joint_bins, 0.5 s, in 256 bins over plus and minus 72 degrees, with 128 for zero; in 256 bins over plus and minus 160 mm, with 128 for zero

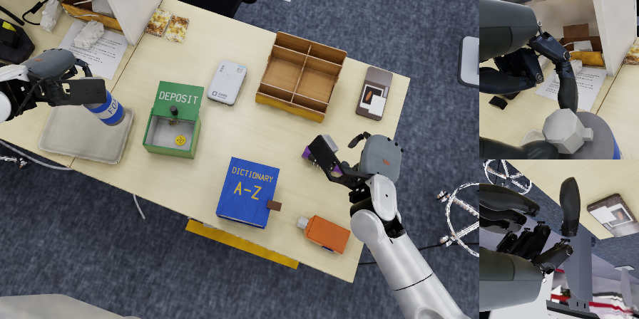R joints -37 -20 56 -77 24 -5 39, 496 -178 118, 21 24 -95, 97 -12 19, 36, tips 21 90 50, 6 151 132, -22 86 78, -43 102 81, -63 119 75. L joints -25 52 -23 -91 -5 -31 19, 441 413 200, 2 -23 -97, -100 -8 0, 26, tips 21 -59 62, 14 -133 135, -18 -102 59, -38 -117 64, -56 -130 67. Camera 195 -10 851, 28 9 -96, 29 -96 0

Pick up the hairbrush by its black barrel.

133 137 115 136 150 134 127 110 128 128 128 128 128 128 128 128 128 128 128 128 128 128 128 128 121 117 147 110 139 113 0 128 128 128 128 128 128 128 128 128 128 128 128 128 128 128
